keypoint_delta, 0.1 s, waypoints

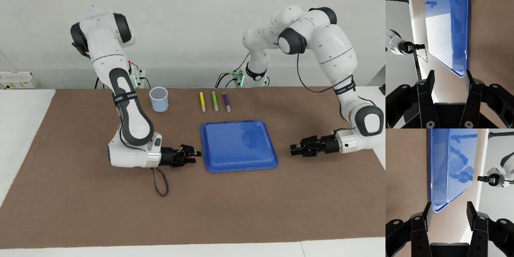R 28 810 430, 90 40 18, 40 -91 8, 53. L 442 805 464, -91 40 1, 40 91 0, 53. Camera 875, 1 81 58, 100 -2 0

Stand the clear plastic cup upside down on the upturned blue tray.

R427460536511499485498470534 L565423507497496497501504499
